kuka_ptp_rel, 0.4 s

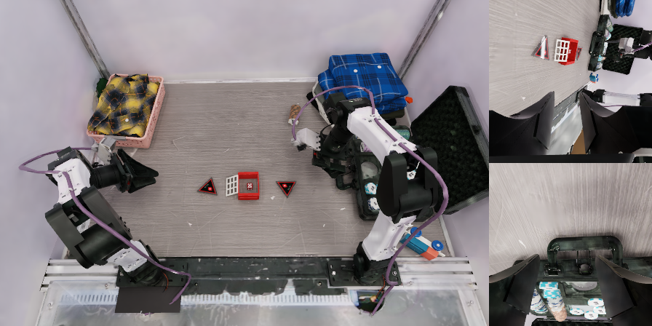R joints 12 102 82 -69 -11 -70, 310 -239 95, -4 19 -98, 99 -13 -6, 68. L joints 37 83 55 -63 63 8, 244 304 159, 53 -71 -46, 18 -44 88, 33. Camera -179 21 955, 50 2 -87, 0 -100 -2

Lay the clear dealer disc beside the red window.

R: PTP_REL {A1 -15.97, A2 3.58, A3 3.78, A4 -3.66, A5 -1.76, A6 -15.69}
R: GRIP(68.1)
L: GRIP(33.6)
